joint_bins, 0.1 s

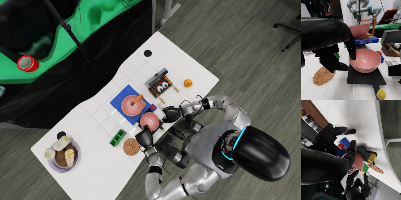R joints -13 -36 55 -3 -82 -3 -5, 236 -37 32, 32 -8 -94, 27 96 1, 32, tips -9 67 128, -1 110 126, -44 51 62. L joints -45 66 -92 -16 -1 24 40, 265 122 92, 6 -25 -97, -77 60 -21, 25, tips -15 -70 126, -13 -104 124, -52 -48 59. Camera 248 129 950, 15 -19 -97, -80 -61 0

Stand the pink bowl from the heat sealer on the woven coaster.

127 130 129 135 127 128 123 73 128 128 128 128 128 128 128 128 128 118 135 133 124 123 125 118 83 128 128 128 128 128 128 128 128 128
